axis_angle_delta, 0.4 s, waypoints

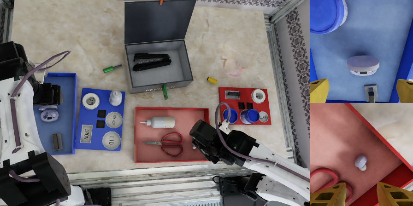R 159 -120 77, 5 -4 -100, -75 -66 -1, 33. L 329 416 111, 0 1 -100, 4 -100 -1, 72. Camera 153 202 860, 20 -19 -96, -5 -98 19

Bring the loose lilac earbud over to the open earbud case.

right position: 0.0 0.3 -0.7; rotation: -0.97 0.19 -0.17 0.7; gripper: 3.3
left position: 0.0 0.0 0.0; gripper: 7.2
